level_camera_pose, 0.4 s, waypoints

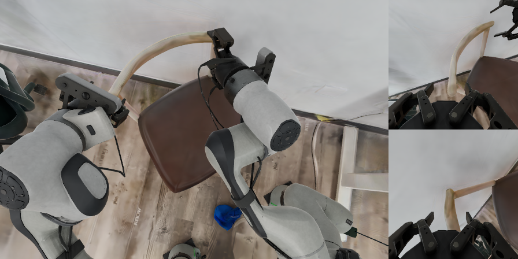R 41 601 351, -37 48 79, 1 86 -52, 88. L -231 594 215, 10 74 67, 87 26 -42, 88. Camera 1295, 0 98 19, 100 0 0
R510650338463548579501586448088 L442648304510574567587526458088

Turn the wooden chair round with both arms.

R510650339463548580500586449088 L443646302510574567587526458088
